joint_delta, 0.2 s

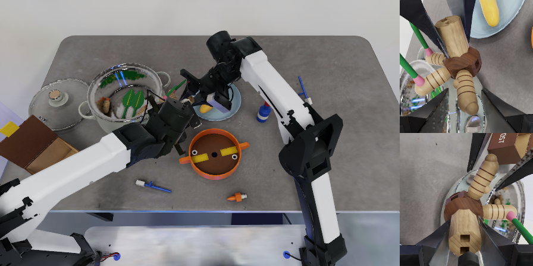R joints 29 132 134 -70 -43 -142, 402 40 179, -11 71 -70, 8 70 70, 26. L joints -46 88 69 -29 -33 32, 349 82 182, 75 -3 -66, -61 -42 -67, 35. Camera -3 3 739, 47 0 -88, -2 -100 0

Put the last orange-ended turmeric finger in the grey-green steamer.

R500500500499501500474 L500497495507497502465
